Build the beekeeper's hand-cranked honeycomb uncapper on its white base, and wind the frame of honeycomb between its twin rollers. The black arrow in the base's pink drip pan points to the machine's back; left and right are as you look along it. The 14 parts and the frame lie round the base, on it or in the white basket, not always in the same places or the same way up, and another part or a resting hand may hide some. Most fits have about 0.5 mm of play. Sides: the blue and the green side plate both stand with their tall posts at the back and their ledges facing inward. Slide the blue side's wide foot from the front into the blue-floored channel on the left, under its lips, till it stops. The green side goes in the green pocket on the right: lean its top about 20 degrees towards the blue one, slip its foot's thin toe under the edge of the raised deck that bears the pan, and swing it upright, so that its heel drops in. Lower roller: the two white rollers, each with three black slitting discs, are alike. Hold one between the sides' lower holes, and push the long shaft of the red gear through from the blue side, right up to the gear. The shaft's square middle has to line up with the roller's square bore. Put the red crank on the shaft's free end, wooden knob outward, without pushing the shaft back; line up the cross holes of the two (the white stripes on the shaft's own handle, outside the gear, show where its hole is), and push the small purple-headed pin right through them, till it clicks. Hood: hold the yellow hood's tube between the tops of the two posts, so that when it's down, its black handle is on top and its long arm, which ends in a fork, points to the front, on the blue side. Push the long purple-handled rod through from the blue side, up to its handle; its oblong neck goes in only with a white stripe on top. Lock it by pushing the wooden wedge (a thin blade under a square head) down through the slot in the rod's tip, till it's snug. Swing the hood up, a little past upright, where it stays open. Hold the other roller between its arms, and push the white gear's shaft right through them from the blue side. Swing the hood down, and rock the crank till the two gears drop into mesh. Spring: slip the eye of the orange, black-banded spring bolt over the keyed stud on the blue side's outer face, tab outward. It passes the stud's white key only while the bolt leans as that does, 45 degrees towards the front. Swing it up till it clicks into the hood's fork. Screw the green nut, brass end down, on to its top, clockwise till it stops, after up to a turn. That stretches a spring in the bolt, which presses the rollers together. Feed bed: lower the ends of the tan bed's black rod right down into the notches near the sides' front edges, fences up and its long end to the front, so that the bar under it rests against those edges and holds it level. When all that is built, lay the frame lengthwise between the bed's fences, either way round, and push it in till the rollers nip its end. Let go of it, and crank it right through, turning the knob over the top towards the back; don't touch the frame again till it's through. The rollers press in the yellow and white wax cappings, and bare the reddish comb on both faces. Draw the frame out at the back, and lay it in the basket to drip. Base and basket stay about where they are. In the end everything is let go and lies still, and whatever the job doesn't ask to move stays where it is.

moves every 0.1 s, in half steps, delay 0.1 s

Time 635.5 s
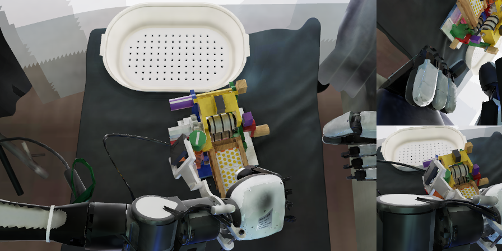C568 R555663310410518541481402500020 L519684288505599487598498519058

L500500500500500500524
L500500500500500500520
L500500498500500500512
L500500498500500500508
L500500498500500500506
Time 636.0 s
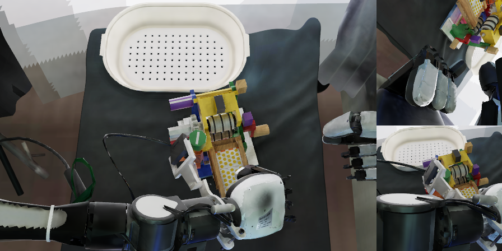C568 R555663310410518541481402500020 L519684288505599487598498519071

L500500500500500500505
L500500500500500500505
L500500500500500500505
L500500500500500500505
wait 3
L501472510504498496500
L500444520505498491500
L503424528505496487500
L498448522501494490500
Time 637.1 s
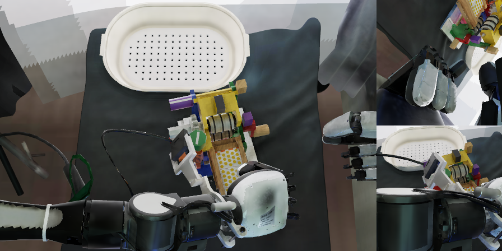C568 R555663310410518541481402500020 L520676290509599489598493519073

R476494482505498508478 L499458532504494485474
R450486467510498515478 L499456546508494481474
R435482455512496519489 L498448561512492477483
R458488466507496511500 L497462547508492485493
R460492468505498512500 L491460545510496485500
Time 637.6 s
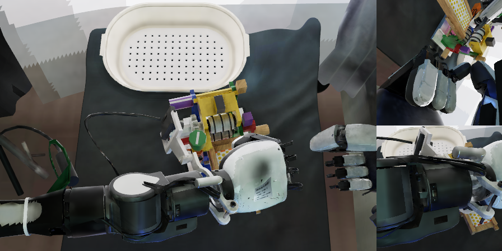C568 R547661305409508540489401495001 L521667298522597493595480523052

R450490467506500515500 L491450547510498479500
R437488456506498517500 L488438556514498476500
R456492468503498512500 L486460542511496487500
R457496470501500512500 L478460537511500489500
R448498467498502516500 L468452540513506487500
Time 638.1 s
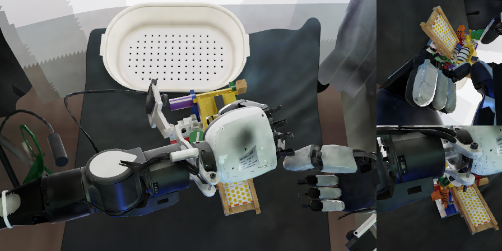C568 R536659298409496541501400491001 L519657307536593501591464521052

R435498457496500519500 L460440544514506482500
R454500469497498512500 L466460540511502493500
R456502468495502513500 L453474531508504501500
R450502465492506517500 L436480527511510505500
R436504450488504521500 L423478528515512506500
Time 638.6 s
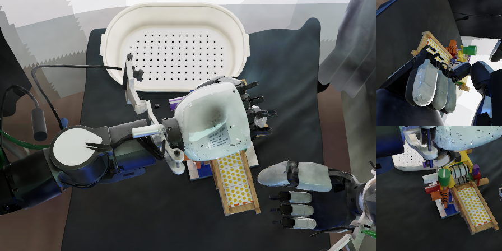C568 R525659291411486543513401494001 L512649313543590503589457513052

R456502466494500515500 L440486526506502503500
R467504471491504513500 L442500518501500508500
R467506475487510513500 L435512509498502514500
R462510466484510516500 L424514506500504516500
R471506471489504511500 L443506512501500510500
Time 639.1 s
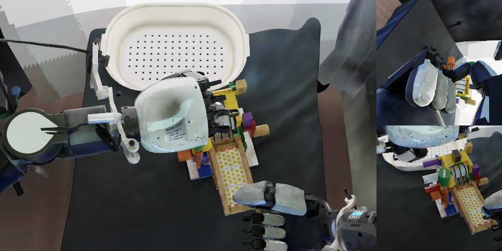C568 R516660284416479551525403502001 L498649316536593502593464507052

R478508478489508511500 L443512510497496510500
R480510480487512511500 L436520505494498515500
R477512476485514512500 L426524502494498519500
R482508478489508509500 L446512506497496512500
R486508481489508509500 L446512504497494512500
